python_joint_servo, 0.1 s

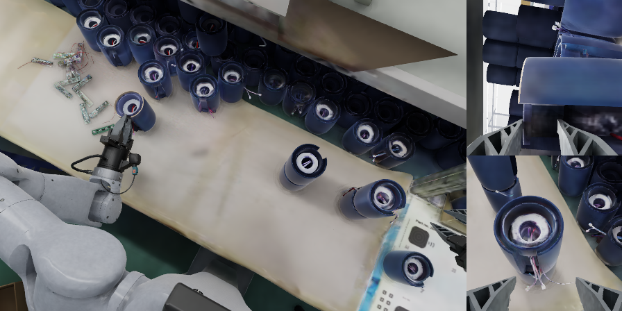R joints 38 0 -38 -90 41 20 74, 390 -355 306, 26 56 -79, 91 -42 0, 40. L joints 53 -11 29 -102 -23 13 89, 310 442 134, 96 27 -2, 2 -16 -99, 23. Camera 153 19 1008, 22 11 -97, 45 -89 0
right.servo_j([0.665, 0.000, -0.664, -1.576, 0.714, 0.344, 1.297])
right.gripper.move(0.040)
left.servo_j([0.933, -0.195, 0.504, -1.783, -0.403, 0.230, 1.555])
left.gripper.move(0.023)

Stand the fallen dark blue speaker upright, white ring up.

left.servo_j([1.017, -0.235, 0.441, -1.731, -0.305, 0.368, 1.555])
left.gripper.move(0.000)
